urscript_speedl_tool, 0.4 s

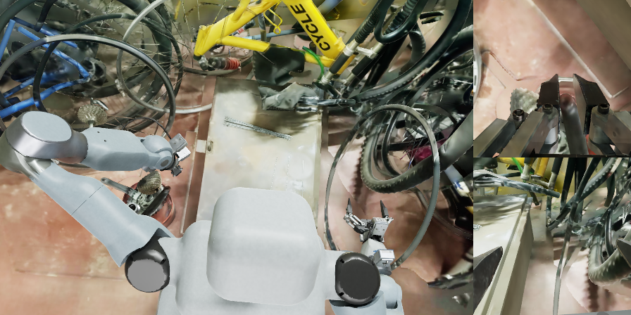R 428 1107 243, 8 31 95, 100 -1 -8, 101. L -210 1237 384, 5 99 13, 67 7 -74, 14. Camera 1526, 1 94 33, 100 -1 0

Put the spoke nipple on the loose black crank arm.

speedl(in_tool([0.000, 0.000, 0.000, 0.00, 0.00, 0.00]), a=5) # right
rq_move(0) # right
speedl(in_tool([-0.257, -0.057, -0.005, 0.03, -0.20, -0.33]), a=5) # left
rq_move(255) # left
